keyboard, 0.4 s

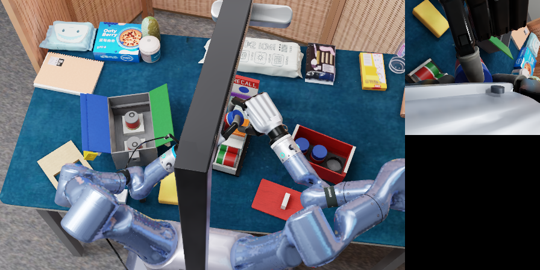R 94 1188 710, -68 71 19, -41 -59 70, 45, tips -23 73 136, -29 136 135, -29 83 76, -47 87 73, -63 88 64. L 67 1198 702, 66 47 59, 63 -77 -10, 59, tips 33 70 137, 38 148 134, 36 85 76, 53 87 71, 71 91 66. Camera 1463, 0 87 48, 100 0 0

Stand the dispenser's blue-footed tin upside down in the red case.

R> x25 L> z18
